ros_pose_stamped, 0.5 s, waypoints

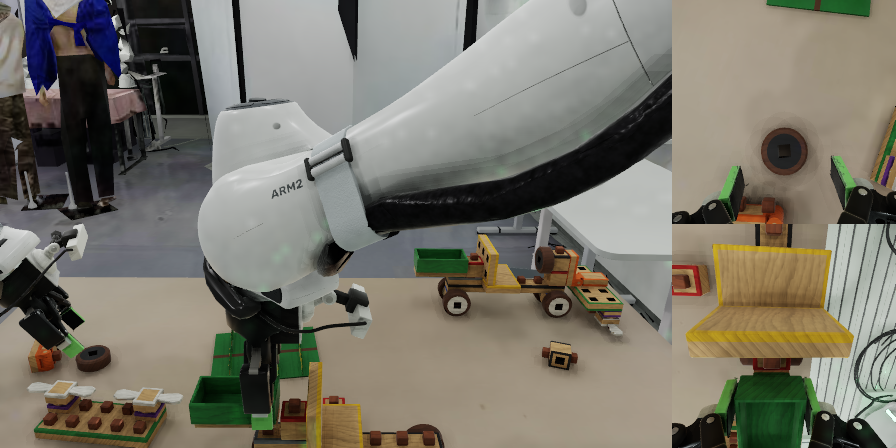R 350 54 113, 0 0 -100, -100 0 0, 53. L 575 381 53, 19 -46 -87, -92 -39 0, 76. Camera -138 -20 528, 93 -1 -36, -1 -100 0
right_pose: {position: {x: 0.3503, y: 0.0544, z: 0.1129}, orientation: {x: 0.706, y: -0.708, z: 0.001, w: 0.001}}
right_gripper: {position: 0.0526}
left_pose: {position: {x: 0.5748, y: 0.3813, z: 0.0534}, orientation: {x: 0.805, y: -0.535, z: 0.213, w: 0.143}}
left_gripper: {position: 0.0764}

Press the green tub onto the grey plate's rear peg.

right_pose: {position: {x: 0.3494, y: 0.0518, z: 0.1051}, orientation: {x: 0.708, y: -0.707, z: -0.001, w: 0.000}}
right_gripper: {position: 0.0128}
left_pose: {position: {x: 0.5750, y: 0.3813, z: 0.0535}, orientation: {x: 0.805, y: -0.536, z: 0.213, w: 0.143}}
left_gripper: {position: 0.0763}
